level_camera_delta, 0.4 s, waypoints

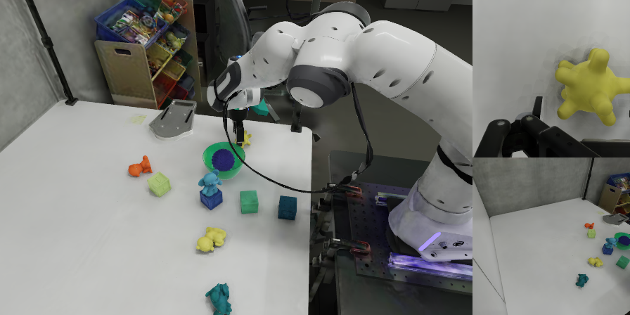R 6 784 916, -1 100 -2, 13 -1 -99, 88. Camera 813, 0 70 72, 100 0 0

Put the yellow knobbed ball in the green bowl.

R498500502501501500501
